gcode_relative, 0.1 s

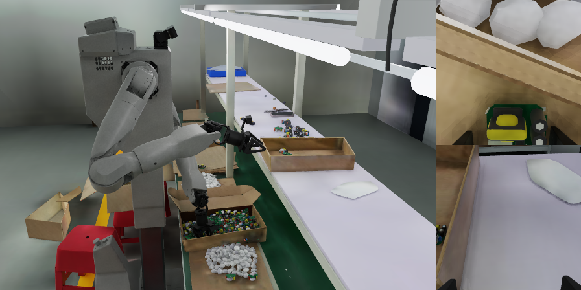R 477 -403 582, 94 -9 -32, -10 -100 1, 62. L 266 -206 25, 10 -21 -97, -89 -47 0, 46. Camera 99 -1805 1115, 13 93 -34, 99 -14 0

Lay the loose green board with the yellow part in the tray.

T1 G91 G1 X0.0 Y0.0 Z0.0 A0.0 B0.0 C0.0 S63.0
T2 G91 G1 X0.0 Y0.0 Z0.0 A0.0 B-0.4 C0.0 S32.6
